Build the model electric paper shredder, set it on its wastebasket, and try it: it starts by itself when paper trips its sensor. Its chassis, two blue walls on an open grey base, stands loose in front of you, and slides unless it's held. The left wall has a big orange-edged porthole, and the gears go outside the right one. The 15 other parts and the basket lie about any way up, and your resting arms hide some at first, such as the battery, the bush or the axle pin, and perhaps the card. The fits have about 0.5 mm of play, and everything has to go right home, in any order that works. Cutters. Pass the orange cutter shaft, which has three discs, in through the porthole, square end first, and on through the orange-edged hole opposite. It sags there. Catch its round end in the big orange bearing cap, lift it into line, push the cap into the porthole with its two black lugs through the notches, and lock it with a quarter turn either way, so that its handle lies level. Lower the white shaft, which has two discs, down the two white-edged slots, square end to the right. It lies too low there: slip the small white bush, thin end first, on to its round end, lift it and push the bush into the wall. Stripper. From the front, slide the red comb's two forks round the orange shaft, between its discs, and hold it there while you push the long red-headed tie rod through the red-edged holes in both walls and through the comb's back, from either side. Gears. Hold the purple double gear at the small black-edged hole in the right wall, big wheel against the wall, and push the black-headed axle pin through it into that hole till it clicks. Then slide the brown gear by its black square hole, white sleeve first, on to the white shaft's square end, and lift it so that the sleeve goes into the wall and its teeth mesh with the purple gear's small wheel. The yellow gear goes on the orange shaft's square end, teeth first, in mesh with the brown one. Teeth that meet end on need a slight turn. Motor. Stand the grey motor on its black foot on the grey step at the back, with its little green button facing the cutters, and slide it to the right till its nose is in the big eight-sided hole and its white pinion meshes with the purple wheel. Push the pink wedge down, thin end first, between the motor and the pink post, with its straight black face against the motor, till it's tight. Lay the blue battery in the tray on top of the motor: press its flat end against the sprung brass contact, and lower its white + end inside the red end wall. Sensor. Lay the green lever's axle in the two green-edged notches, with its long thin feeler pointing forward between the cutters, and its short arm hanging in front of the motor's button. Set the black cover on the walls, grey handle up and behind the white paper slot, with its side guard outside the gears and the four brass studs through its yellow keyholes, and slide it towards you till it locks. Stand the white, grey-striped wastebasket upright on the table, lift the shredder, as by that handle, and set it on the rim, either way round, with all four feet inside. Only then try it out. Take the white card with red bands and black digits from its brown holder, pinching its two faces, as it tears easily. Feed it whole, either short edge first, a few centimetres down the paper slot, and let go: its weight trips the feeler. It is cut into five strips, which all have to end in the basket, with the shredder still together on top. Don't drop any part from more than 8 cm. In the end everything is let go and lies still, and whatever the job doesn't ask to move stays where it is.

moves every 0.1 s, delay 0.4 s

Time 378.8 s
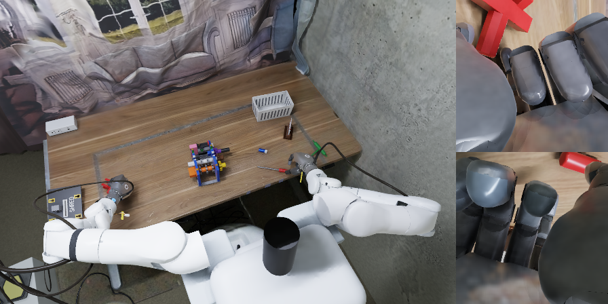C557 R570799425473596511457498410034e642712333 L377807402436567538543490590035e396690308

L500500500500500500488
L500500500500500500488
hold
hold
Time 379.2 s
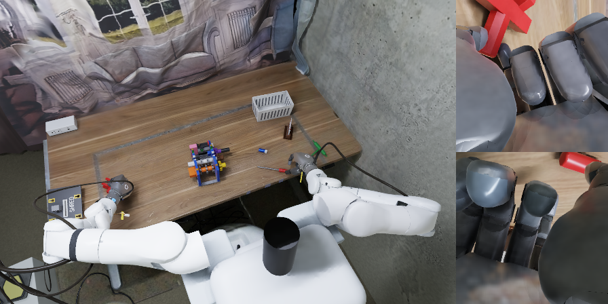C557 R570799425473596511457498410034e642713334 L377807402436567538543490590015e396690308

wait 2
R498507502498499500500
R495513504497499500500
R496511504
R496509503498500500500
R497509502
R497509502
R498508501499500500500
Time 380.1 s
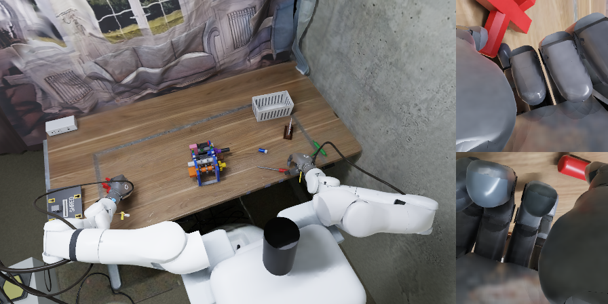C557 R568802426473596509458496409034e641714336 L377807402436567538543490590015e396690308

R498507501
R498507501
R497508500
R498505501
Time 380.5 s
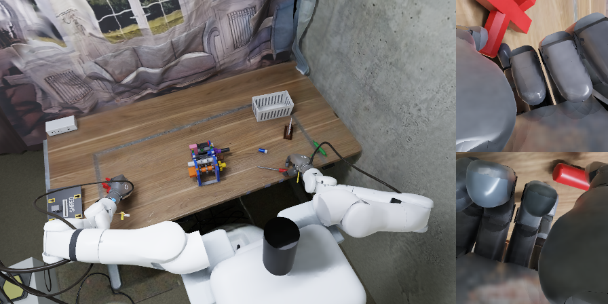C557 R567805427473596507458494409034e640716337 L377807402436567538543490590015e396690308

R499502501
Re499503496
Re499503495
hold
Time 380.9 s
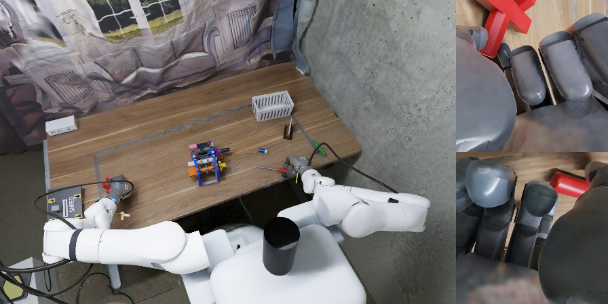C557 R566808427473596506458494409034e639718338 L377807402436567538543490590015e396690308

hold
hold
R500501500500500500464
R500501500500500500464
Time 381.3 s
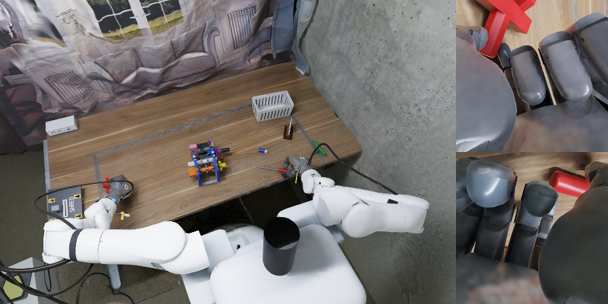C557 R566808427473596507458494409034e639718337 L377807402436567538543490590015e396690308

R500501500500500500490
R500501500500500500490
R500501500500500500490
hold
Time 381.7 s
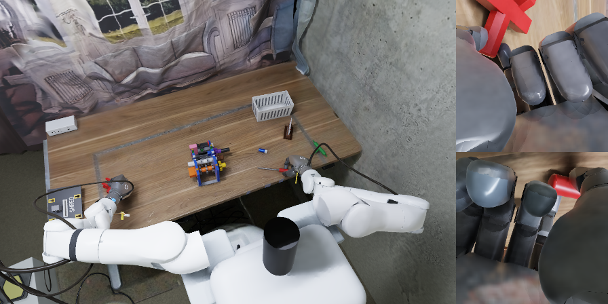C557 R566808427472596507458494410013e639718337 L377807402436567538543490590015e396690308

hold
hold
hold
L500487500
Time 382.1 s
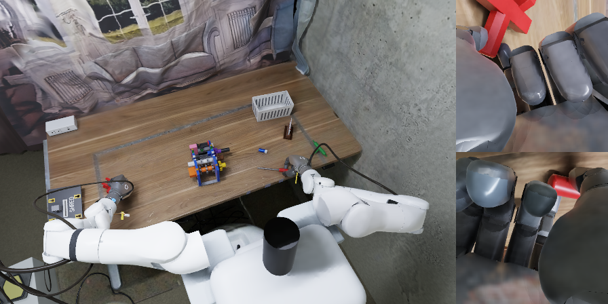C557 R566808427472596507458494409013e639719337 L377807402436567538543490590015e396688307

L500474500
R500488499 L509468500500505495490
R500476499 L518469500500510490490
R495470500505496499490 L525476497499511489490
R491472498509493499490 L527480495499511491490
R490480494508493499490 L526485495500510493490
R488486491508494499490 L527487494500509493490
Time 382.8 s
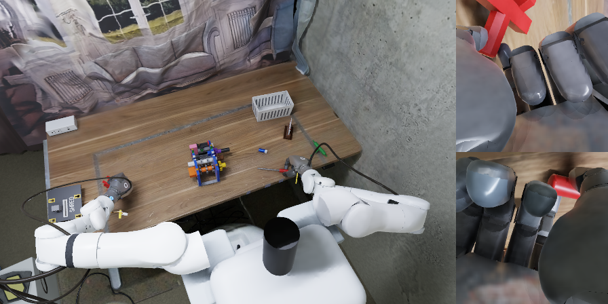C557 R567805426472596505458493410013e640717337 L382799400445573541550489586015e395684302

R485487491509493498490 L530489492500509493490
R482490488509492498490 L533489491500510493490
R487494491506494499490e500502494 L521492495500507496490
R487496491506494499490e499504492 L521492495500506497490
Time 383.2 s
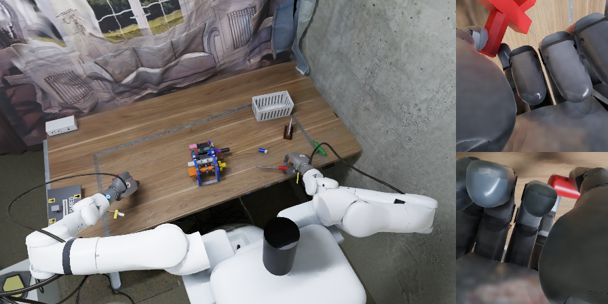C557 R564797425474596514465504406013e642713335 L393793398460579547560484578015e395680298

R485495489508494499490 L528491492500508496490
R482494487509493499490 L536489489500509494490
R486496490505495499490 L523491494500506496490e501503490
R487496491506495499490 L523491494501506497490e501504488
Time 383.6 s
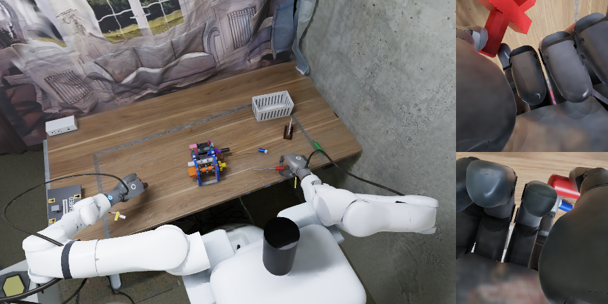C557 R558794421475594521474515405013e642712334 L403790395471581550567480571015e395679295

R484493491509493499490 L528490493502507497490
R481494488509492499490 L535489490501508496490
R486497491506494499490e498507494 L524492493501505497490
R486496491506495499490e497509492 L524491494501505497490
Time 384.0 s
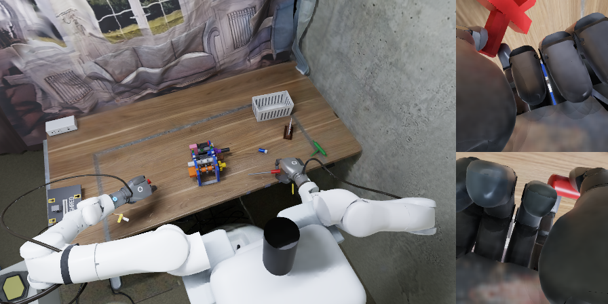C557 R553793417475592529482525405013e641714334 L414788391481583553574477564015e396679292

R484496489508494499490 L529491491501507498490
R481496486509493499490 L535489489501508497490
R487498491506495499490 L524491494501505498490
R486498491506495499490 L524491494502505498490
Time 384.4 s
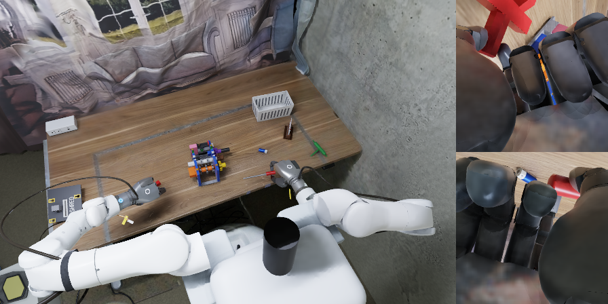C557 R546791413474589537493536407013e640716333 L427785386490583555579473555015e397680288

R483494490509494499490 L529491492502506499490
R479495487509493499490 L536490489502507498490
R486498491506495499490 L525491494502505499490
R486498491506495499490 L524492495502505500490
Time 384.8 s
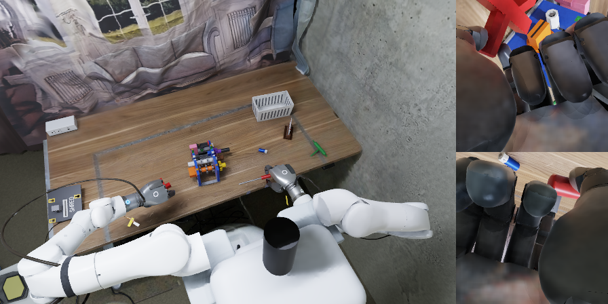C557 R541790409473586542500544410013e639719332 L436782383496583556582471549015e397680286

R482495489508494499490 L529493494502505501490
R478495486509493499491 L537492492503506500490
R485497490506495499491 L526494494502504500490
R485498490506495499491 L527497494502504501490
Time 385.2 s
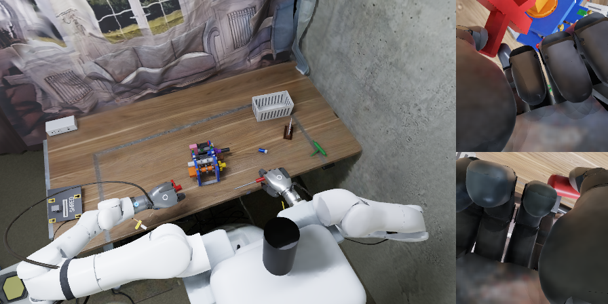C557 R535789405471582549508553416012e637723331 L447779380501582558585469542015e398679284

R480495488508493499491 L532499495502505502490
R476496485509492499491 L541497494502506501490
R484497490506495499491 L528499495501505501490
R483497489506495499491 L527506500502505503490
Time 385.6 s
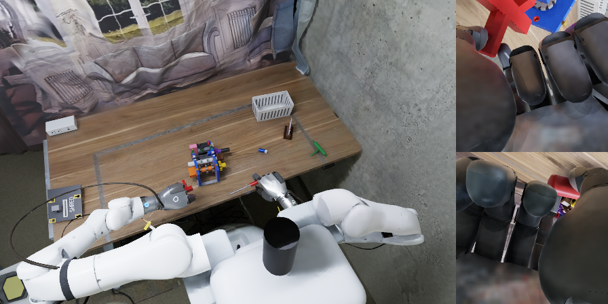C557 R528788400468577555516561423012e635727329 L458778378504580560589470535015e397679285

R478494486509494499491 L528513509503504505490e495500538
R474494483509493499491 L537516508502506505490
R483498489505495499491 L528513500500505502490
R481496488506495499491 L520515505500504502490
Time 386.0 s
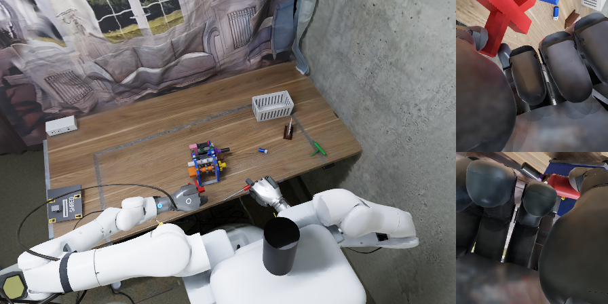C557 R521787395465572559524568431012e632730328 L470777378505578562591471529015e396678291

R476492485508494499491 L512519515501502504490
R473492482507494499491 L511520519501503505490
R482495489505496499491 L510516512500503503490
R492497496 L506513512e504510518
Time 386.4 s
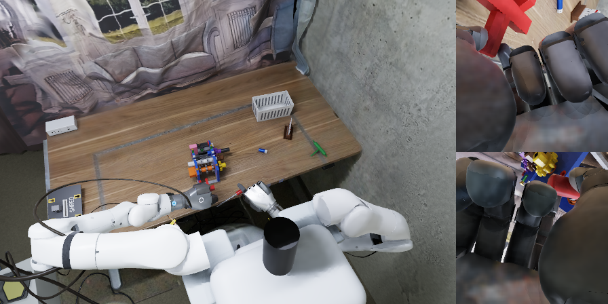C557 R512786389461567563531574441012e629734326 L479782381504577564594475524015e396679305

R498498501 L503512512501501502490e504509514
R499497501 L501511512
R499496501 L502508510500501502490
R499497501 L501505508
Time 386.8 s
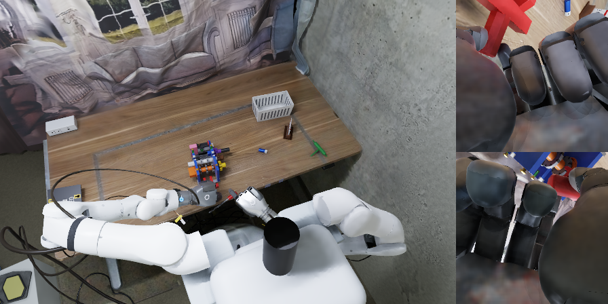C557 R505784383458563565536577447012e626737325 L482788388502576565595479521015e397681316

R499497501 L501502507
R499498501 L499501507
R500498501 L498500509
L498500509
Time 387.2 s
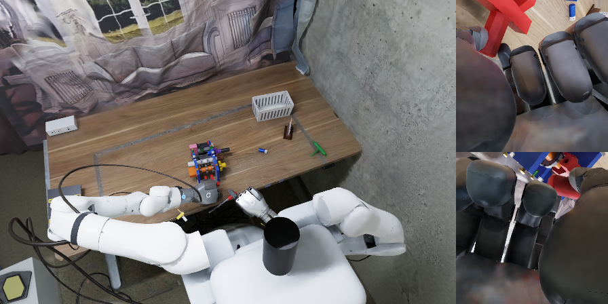C557 R505784383458563565536577448012e626738325 L482791391501576565596481521015e398683320

L499500509
L500500506
L500500503
hold
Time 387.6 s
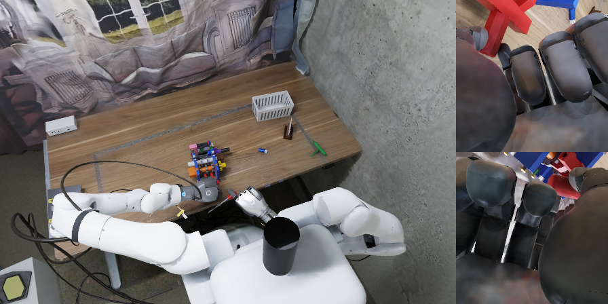C557 R505783384458563566535578448012e626738325 L482792394500576565596482521015e399683322

hold
hold
L501500501500496499490
L501500500500492499490
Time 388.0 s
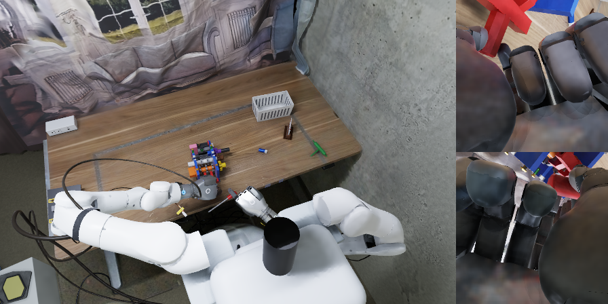C557 R505783384458563566535578448012e626738325 L481792395500576565596482521015e399683323

L502500499500494499490
L503500497
hold
hold
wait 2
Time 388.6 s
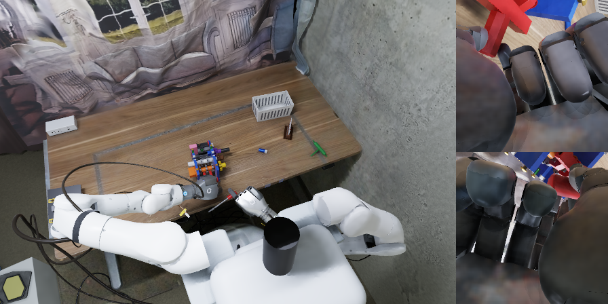C557 R505783384458563566535578448012e626738325 L482792396497576565594481527015e399684322

hold
L499501499
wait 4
L500500502
L499500504500499499490
L499500505
L500499505
L500499505500499500490
L500499506
L499499506
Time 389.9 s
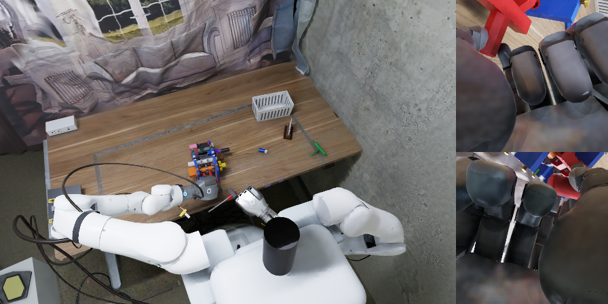C557 R505783384458563566535578448012e626738325 L481792396496576565594480529015e399685322

L499499506
L500499506
L500499506
L502499504
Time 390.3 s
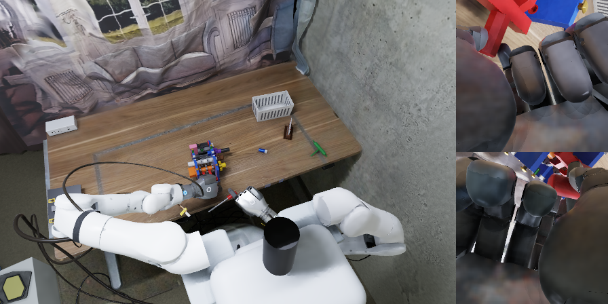C557 R505783384458563566535578448012e626738325 L481792397496576565593480530015e399685323

L503499503
L502499504500502500490
L499499505500505500490
L498499506500505500490
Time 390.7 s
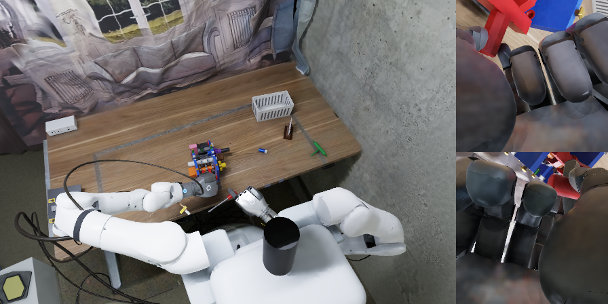C557 R505783384458563566535578448012e626738325 L481792399496576565593480529015e399685324

L498498506
L499498506501502501490
L499498505
L499498506
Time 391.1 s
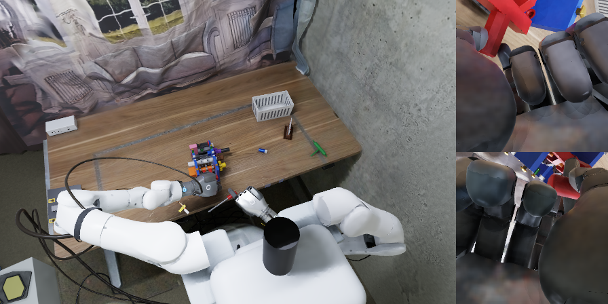C557 R505783384458563566535578448012e626738325 L481792400499577564595480525015e400685325

L499498506501501500490
L499498507
L499498506500501500490
L499499506
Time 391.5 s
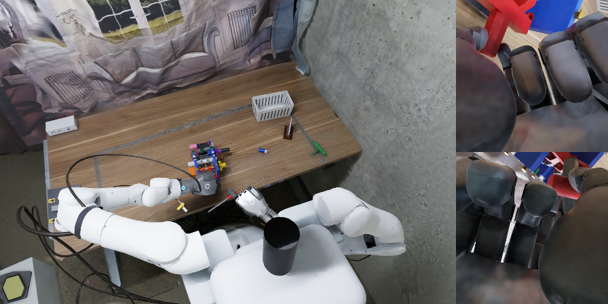C557 R505783384458563566535578448012e626738325 L480792401499576564595481524015e400684326

L498499506
L499498505
L500499502
L500499502
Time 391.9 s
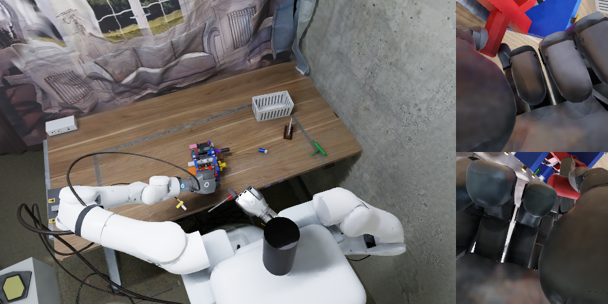C557 R505783384458563566535578448012e626738325 L480792402500577564595481523015e400684327

L500499502
L500499502
hold
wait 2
R499508508497501502491
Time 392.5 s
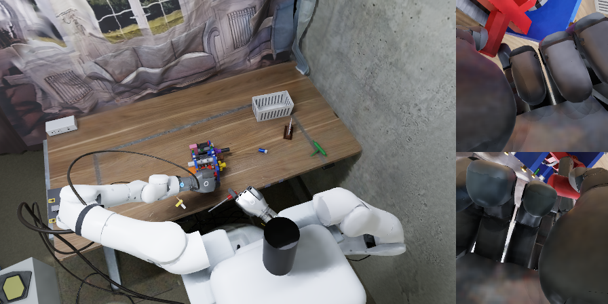C557 R505783384458563566535578448012e626738326 L479792403500576565595481523015e401684328

R498515515495502503491
R500519525494503505491
R502519530493504508491
R503514526495504506491
R507510527495505507491
R511510530493506510491
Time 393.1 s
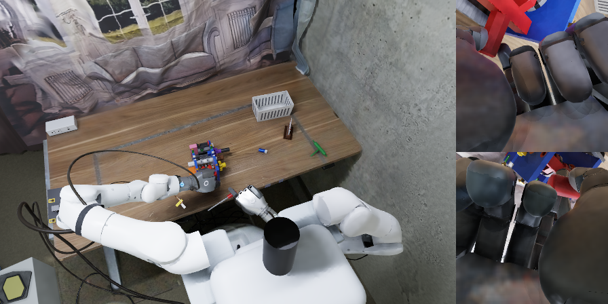C557 R505789388457566562530575441012e624739326 L479792404500576565595481523015e401684328

R510508525495505507491
R512504522497505507491
R514503521496506508491
R515504521496506507491
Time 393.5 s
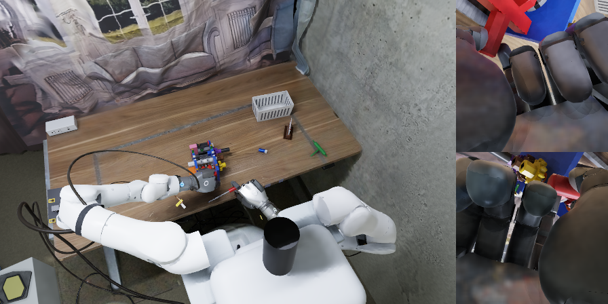C557 R508795399453567558517571432012e622742328 L479792404500576565595481523015e401684328

R508502512498503504491
R507501508499503504491
R508501508498503505491
R509502509498503504491
